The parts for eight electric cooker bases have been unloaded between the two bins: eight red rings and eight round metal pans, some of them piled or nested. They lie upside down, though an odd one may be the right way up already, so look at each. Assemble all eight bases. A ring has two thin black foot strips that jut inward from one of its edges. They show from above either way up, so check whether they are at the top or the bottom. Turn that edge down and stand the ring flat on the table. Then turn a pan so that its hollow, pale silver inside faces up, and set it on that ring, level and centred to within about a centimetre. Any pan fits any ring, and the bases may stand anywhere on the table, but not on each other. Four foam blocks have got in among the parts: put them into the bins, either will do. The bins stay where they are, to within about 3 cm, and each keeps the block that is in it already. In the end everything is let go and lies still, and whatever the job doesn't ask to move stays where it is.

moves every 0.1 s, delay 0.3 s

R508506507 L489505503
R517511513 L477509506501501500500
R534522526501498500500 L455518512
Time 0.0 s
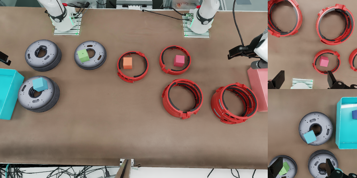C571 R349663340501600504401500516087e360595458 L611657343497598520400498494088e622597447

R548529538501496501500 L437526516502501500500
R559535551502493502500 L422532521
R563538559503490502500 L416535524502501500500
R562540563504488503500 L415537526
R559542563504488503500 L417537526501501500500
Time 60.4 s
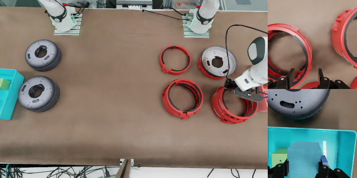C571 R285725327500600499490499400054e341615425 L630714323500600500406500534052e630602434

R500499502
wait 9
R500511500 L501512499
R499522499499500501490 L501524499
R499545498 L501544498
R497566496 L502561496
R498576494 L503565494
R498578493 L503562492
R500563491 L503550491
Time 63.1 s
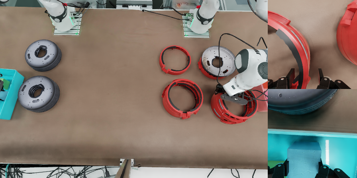C571 R284755330497600502491501400054e338626416 L630739325498600501406498533052e633608425

R499504494498500499517 L501503496500500500463
R498504496 L501501497500500500477
R499504497 L501501499500500500481
R500492498 L500489501500500500481
R500480499 L498477501501500500481
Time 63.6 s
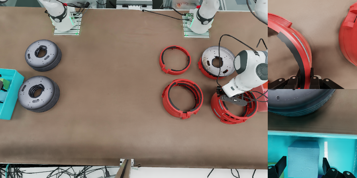C571 R285755328499600499491499400076e337626416 L631740323500600500406500533019e632609424

R507461501 L486457503501499502490
R515445506 L474438506501497504490
R539436515502501499466 L453424510501493511490
R560433522502502499466 L439418515502490517490
R580441529503507495466 L429421518503487522490
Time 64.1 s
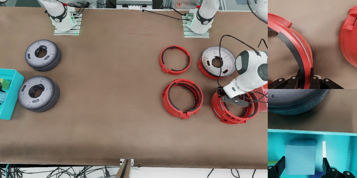C571 R284752325499600497491497400076e337625417 L630736321500600500406500533019e632608425

R592450536504512492482 L426427519504484526490
R595460540505518486500 L424434518506483528490
R594465541505523481500 L423439517507483528490
R591470541507526478500 L421443516508484528490
R589472540508528476500 L419444516509485528490
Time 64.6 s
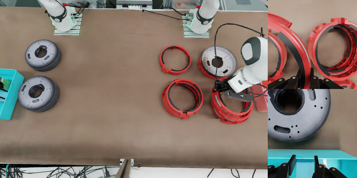C571 R306733326506600497486498401041e344613426 L607711323477597500404477518019e628602434

R590474539511528476500 L417446516510486528490
R591475538512528476500 L416446516510487527490
R592476537515527477500 L415448516511488527490
R592477537516526477500 L414449516511488526490
R592479537518524477500 L415451516512489526490
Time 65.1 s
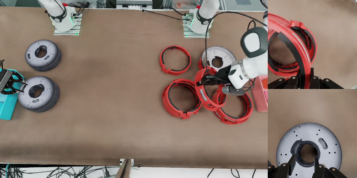C571 R341723333537593497459513410041e350605435 L577693326445583502417445494019e625600438

R591480537519523477500 L416452515513489526490
R590481537520521478500 L418455514514490527490
R590481537522520478500 L419458512514491527490
R590482537523519477500 L420464510515491528490
R590482537525518477500 L421468508517492528490
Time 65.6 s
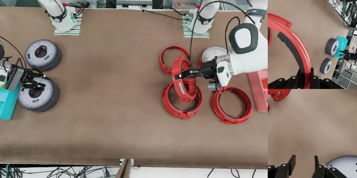C571 R376717339565576497444544430041e354602440 L545678330420561503441424473019e622600438

R588484537527516476500 L422472506518492529490
R587485536528515476500 L422473504519493530490
R587486534531513475500 L425473501518494528490
R587489532533511473500 L427474499516495526490
R587492530535508472500 L440477496511496520490
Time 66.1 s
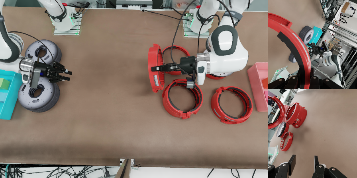C571 R411711346586551496453577457041e358601441 L515667335405529505472417451019e619602434

R587496527536506471500 L452479494507497515490
R582499523533503474500 L471482492503497510490
R578501520530501477500 L486483491500497507490
R563502515522499485500 L495484492499496505490
R551501510516498491500 L498485493499496504490
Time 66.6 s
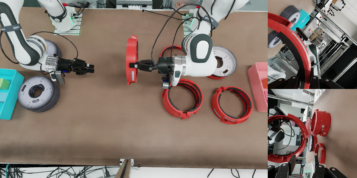C571 R444704353599516496483598494041e363604436 L491663338400505506492424435019e615608425

R531500507510497496500 L498485495499496503490
R516498506507498499500 L498486496499497503490
R506499506506498500500 L499488498498497502490
R502500507506498501500 L500492499
R502502509506498501500 L502495500
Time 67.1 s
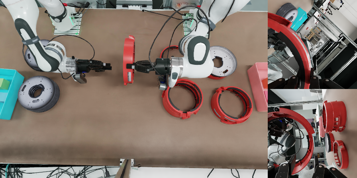C571 R465705356600499496501599512041e366610426 L489662336400502505495425434019e615610423

R502502509506498501500 L503498501
R502502509504498501500 L503499502
R501502509503498501500 L502500503
R500502508 L501501504
R498502506 L501502504
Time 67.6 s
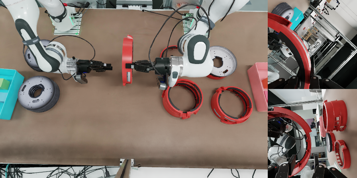C571 R466704355600499496502599516041e367611426 L488659335400500503499424435019e615610423

R497501504 L501503503
R497499503 L501503503
R498498502 L501502501
R499497502
R499497503
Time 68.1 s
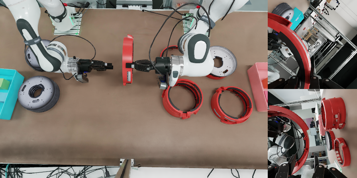C571 R467705357600499497501598518041e367611426 L488659336400500503498424435019e615609424

R499497503
R499498502
R499498502
hold
hold
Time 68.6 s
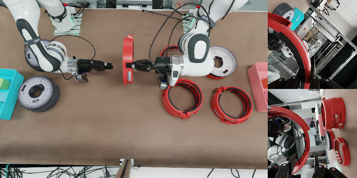C571 R466705357600499498501598518041e367610426 L489659336400501502498424435019e615609424

hold
hold
hold
hold
R513501499
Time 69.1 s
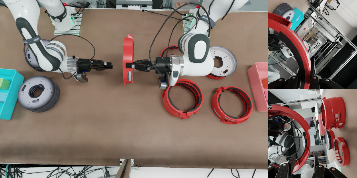C571 R466704358600500498501598518041e368610427 L489659336400501502498424435019e615609424

R525502499501500499500
R545503497
R563504493502502499500
R566505488502503499500
R562507486502503498500
R549508483502504498500
R538509480502505497500
R525509480502505497500
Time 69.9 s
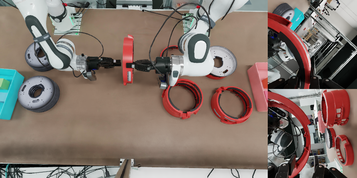C571 R481703361600501501499598518041e372610427 L489659336400501502498424435019e615609424

R516509481502505497500
R511508482502505498500
R509507483502505498500
R509507484502505498500
R509506484502505498500
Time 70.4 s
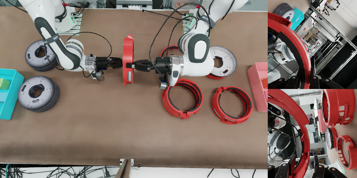C571 R491703361600501502499598518041e376613425 L489659336400501502498424435019e615609424

R507507487501503498460
R505506491500502498460
R502503494500501499460
R499501497499501499474
R498500500498500500488
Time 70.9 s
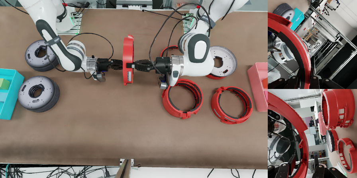C571 R492704358600500499500598520041e377615423 L489659336400501502498424435019e615609424

R497499501499500500488 L498498501
R497499501499500501488 L498499502500501501529
R497500501 L499499502500501501529
R497500501 L499499502500501501529
R498499502 L499500501501501500521
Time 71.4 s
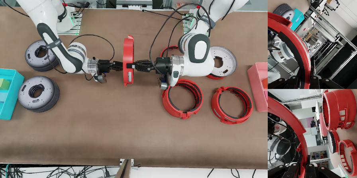C571 R493705356600498498502598520011e377617421 L489659335400501502498424435019e615609424

R499497504 L511502499501500500510
R500497505 L522502498
R489498506 L543504497500500498500
R477499506499499502490 L561506497499500496500
R470503508493498512490 L580514498497500489500
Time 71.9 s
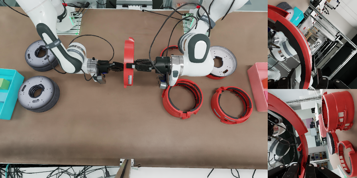C571 R493706355600499497501598520010e376616421 L489658336400500503498423436048e615609424

R465506510488497522490 L591521500494501481500
R466508512483495532490 L596527500492502474500
R471506514481493537490 L595530500491502469500
R474507516480491539490 L593532499490503467500
R477509517482490540490 L590535499490503467500
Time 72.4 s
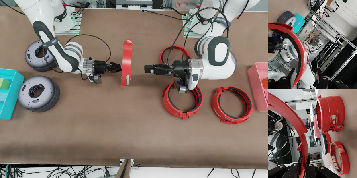C571 R486711355599510497490598515010e375614424 L511660330400507503493420440048e620606428

R477514516483488540490 L589538497491504468500
R477517514485487539490 L589540495492505469500
R478519511486487537490 L588541493493506470500
R479519509488487535490 L588540490493506471500
R480519508489486533490 L587540488493507471500
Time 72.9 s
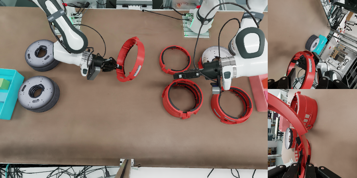C571 R477718360582557501443581486010e378605437 L546671326411545502459421454048e624601436

R482517507491486532490 L586541486493508471500
R483516505492486532490 L585543484493510471500
R484516503492485532490 L584547481493510471500
R488517502494484532490 L583551478494511470500
R490519500496484532490 L582555477494512468500
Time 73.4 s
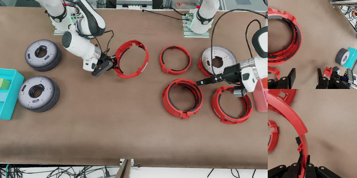C571 R470727364547588504420545461010e382603442 L578684323434575501429439465048e627601437

R495524495498488525490 L580559476495514466500
R498529491499492519490 L577561476495515465500
R500524488499496511490 L566564478497514468500
R499516487499499507490 L558565481498513472500
R499507487498501505490 L540559486499508481500
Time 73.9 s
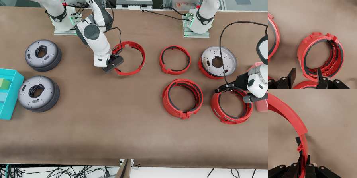C571 R465734369511599504420511442010e387605442 L610701317470595501407471480048e629603432

R499500488498501504490 L525552490500505488500
R500498490498501504490 L515535494500502493500
R500498492498501503490 L510521497500501495500
R501500494499501503490 L508510498500501495500
R501501496 L507505499500501496500
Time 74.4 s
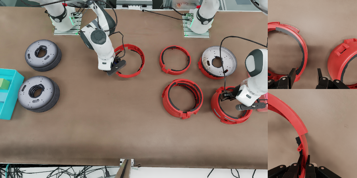C571 R464739368506600505421507439010e391608439 L626721312496600500400496492048e629609424

R501503498 L507505499499501496500
R501503498 L505505499500500497500
R500502499 L503505500
L501505501
L500504501
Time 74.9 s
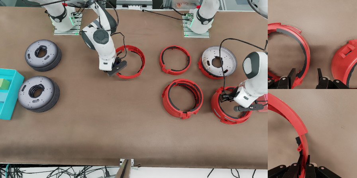C571 R465739366503600504420504440010e392609439 L628723312499600500400499493048e629610422

R499498501 L500503500
R499498501
R499498501
R499498501
R499498501
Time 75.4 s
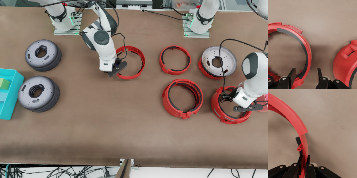C571 R465739366502600504420504440010e392609438 L628725312500600501400500493048e629610421

R499498501
R499509502499500499490 L500511500
R499521502498500498490 L500523500
R499541503 L501543500
R499559503 L500560501
R499561502 L500561502
R501556501 L500556502
R502543499 L500542501
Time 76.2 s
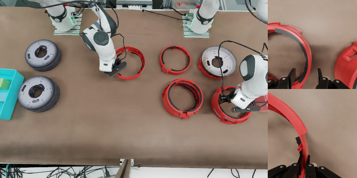C571 R465742366503600503420504440010e393610438 L629729311500600500400500493048e629612420

R502531497 L500530501
R502517497 L501515501
R501509498499500500490 L501505500
R501505498
R501504497 L501497500
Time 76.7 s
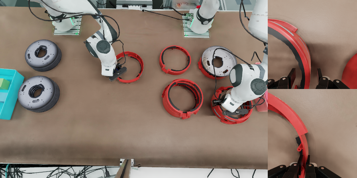C571 R464761368503600503420505440010e398617431 L628750312500600501400500493048e630619412

R501504498 L501497500
R501504498 L501497500
R501504498 L500497500499499500460
R501504498 L500497500499499500460
R501504498500501500526 L500497501500500500460
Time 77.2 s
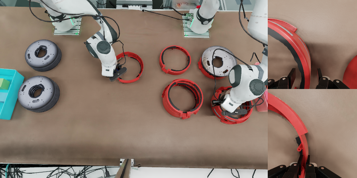C571 R463762368503600503421504439010e398618430 L629751312500600501400500493048e630620411

R501503498500501500526 L500498502500500500466
R501503498500500500526 L500498502500500500481
R501502499500500500517 L500498503500500500484
R500490499 L499485503500500500484
R499478500 L498472503500499501484
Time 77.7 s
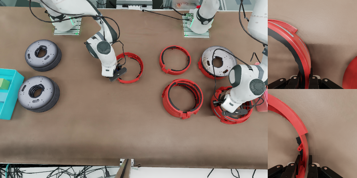C571 R463762368503600503420504440025e399618430 L629751311500600500400500493016e630620411

R498455500500500497500 L487450505501495505490
R496434502500500496500 L476432509502491510490
R496411505501502485505 L458420511504485519490
R496396510502502475505 L446416512505480525490
R494395514502502468505 L438420512507477529490
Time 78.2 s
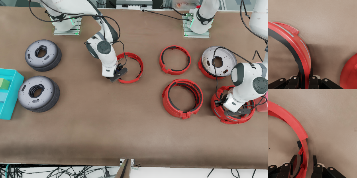C571 R465759365504600501420504440036e397617431 L628744310499600499400499490016e630617414

R490400515501501465500 L434426511508475531490
R492405516499502464500 L429433509510475531490
R497408516499502464500 L425437508512476532490
R503407516499502463500 L422441507514477531490
R509402516499501460500 L420443507515479531490
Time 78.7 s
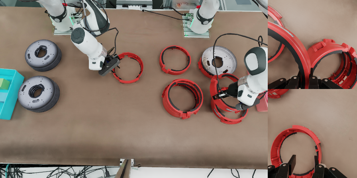C571 R470724362538592502423533445041e383603443 L607714315469595501411472463016e628607426

R514401514499501458500 L420447506516480530490
R516402513498501457500 L420450506517481530490
R519409510498502457500 L420455506519482530490
R521415508498502457500 L420459507520483531490
R527425507498502459500 L420465509522485531490
